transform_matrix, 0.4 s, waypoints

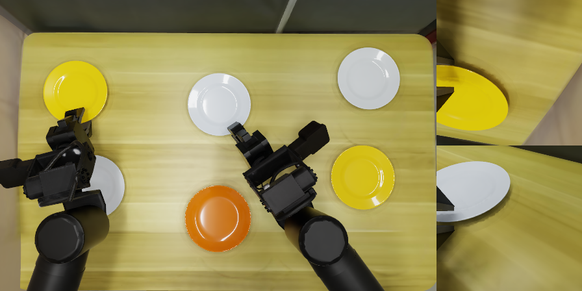R 354 -43 22, 53 37 -77, -63 -44 -64, 17. L 381 307 22, 62 16 -77, 74 21 64, 26. Camera 295 4 703, 4 -1 -100, 1 -100 1
right matrix: 0.573 -0.629 0.526 0.354 -0.820 -0.438 0.369 -0.043 -0.002 -0.642 -0.766 0.022; gripper: 0.017
left matrix: -0.263 0.739 0.620 0.381 0.965 0.206 0.164 0.307 -0.007 0.641 -0.767 0.022; gripper: 0.026

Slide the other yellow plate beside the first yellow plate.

right matrix: 0.576 -0.625 0.526 0.337 -0.817 -0.441 0.371 -0.055 0.000 -0.644 -0.765 0.046; gripper: 0.020
left matrix: -0.258 0.740 0.621 0.383 0.966 0.202 0.161 0.308 -0.007 0.642 -0.767 0.023; gripper: 0.000
